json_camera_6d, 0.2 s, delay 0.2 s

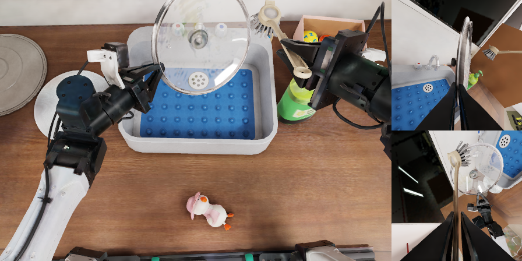R 134 -121 477, -64 -52 56, -17 81 56, 13. L -75 -124 647, 66 -65 38, 67 29 -68, 6. Camera 894, 1 -36 -93
{"right": {"position": [0.134, -0.121, 0.477], "rotation": [0.745, -0.265, 0.612, -0.170, 0.811, 0.559], "gripper": 0.013}, "left": {"position": [-0.075, -0.124, 0.647], "rotation": [-0.330, -0.705, -0.628, 0.674, 0.290, -0.680], "gripper": 0.006}}

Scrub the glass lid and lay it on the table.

{"right": {"position": [0.159, -0.137, 0.469], "rotation": [0.795, -0.250, 0.552, -0.173, 0.779, 0.603], "gripper": 0.000}, "left": {"position": [-0.089, -0.116, 0.675], "rotation": [0.214, -0.142, -0.966, 0.743, 0.666, 0.067], "gripper": 0.000}}
